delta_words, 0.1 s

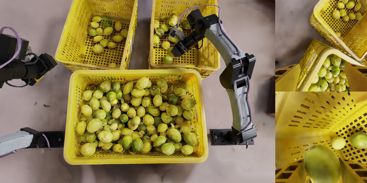R 198 837 398, -61 76 -23, 46 57 68, 48. L -354 647 231, 13 93 34, 79 -30 54, 69. Camera 1070, 1 98 22, 100 -1 0

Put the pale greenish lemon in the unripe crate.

R down 1 near 6 tipnear 2 close 6 L right 0 tipaway 0 open 1
